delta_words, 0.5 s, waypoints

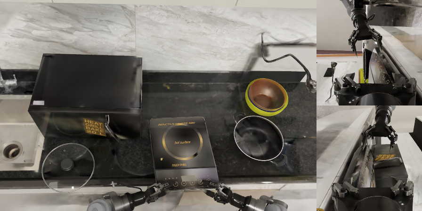R 239 1174 359, -88 15 45, -13 -99 9, 87. L 117 1167 350, 92 14 37, -13 99 -7, 87. Camera 1250, 4 85 53, 100 -5 0

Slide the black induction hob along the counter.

R right 11 up 4 away 25 tipaway 1 cw 1 open 1 L left 16 away 29 ccw 1 tipleft 1 open 1
